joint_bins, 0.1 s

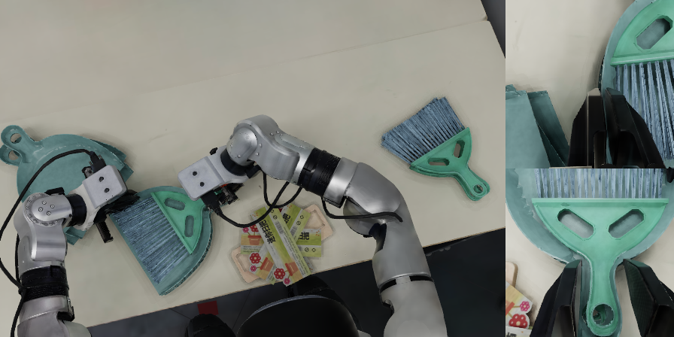R joints -82 -20 67 34 27 18 67, 295 75 64, -24 59 -77, 93 37 0, 32. L joints -50 61 -42 35 -31 1 -73, 329 191 47, 17 -70 -70, -97 -25 1, 3. Camera 88 38 937, 26 -6 -96, -23 -97 0

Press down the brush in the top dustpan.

128 128 128 128 128 128 128 122 128 128 128 128 128 128 128 0
